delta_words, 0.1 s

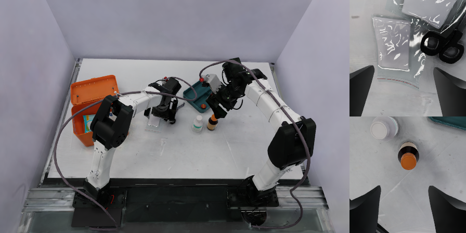R 215 773 513, -34 92 21, 56 1 83, 63. L -49 897 546, -9 93 35, 98 15 -14, 85. Camera 940, 3 85 52, 100 -3 0

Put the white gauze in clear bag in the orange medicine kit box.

R right 0 open 1 L left 1 down 18 away 2 cw 3 tipright 1 open 1
